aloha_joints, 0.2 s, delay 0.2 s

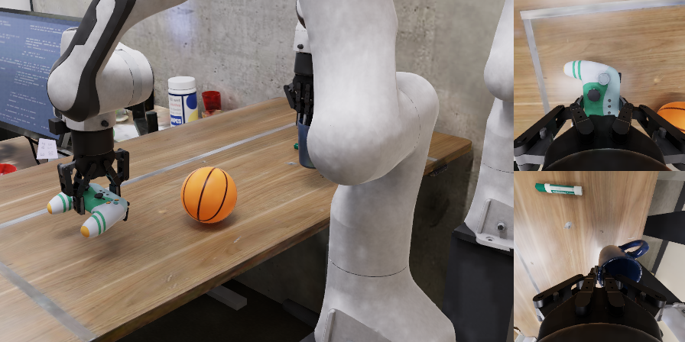R joints 7 -2 -2 -143 17 140 37, 455 -174 154, -2 18 -98, -100 -1 2, 8. L joints 11 20 -3 -126 3 147 -36, 556 325 84, 2 1 -100, -6 -100 -2, 64. Camera -409 920 579, 63 -68 -37, -73 -68 0
[0.185, 0.346, -0.055, -2.204, 0.053, 2.569, -0.635, 0.75, 0.129, -0.027, -0.030, -2.503, 0.292, 2.446, 0.654, 0.09]

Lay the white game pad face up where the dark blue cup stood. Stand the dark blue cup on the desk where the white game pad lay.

[0.189, 0.322, -0.060, -2.213, 0.034, 2.532, -0.621, 0.28, 0.121, -0.056, -0.035, -2.496, 0.266, 2.392, 0.686, 0.00]
